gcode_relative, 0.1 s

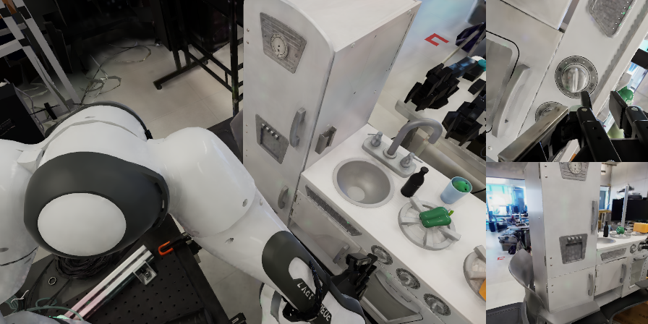R 684 -192 254, 95 13 -28, 18 48 86, 26. Camera 299 -251 987, 31 51 -80, 86 -52 0

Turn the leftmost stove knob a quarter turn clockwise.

G91 G1 X1.0 Y-0.6 Z-2.8 A-0.3 B-0.6 C0.4 S26.2
